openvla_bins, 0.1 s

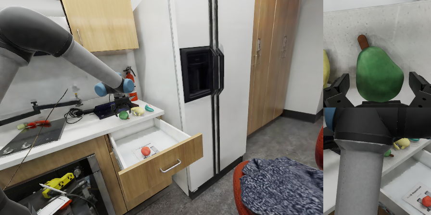R -280 49 982, 4 86 50, -90 25 -37, 85. Camera 355, -13 -94 -32

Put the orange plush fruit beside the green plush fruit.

130 117 118 128 128 128 255
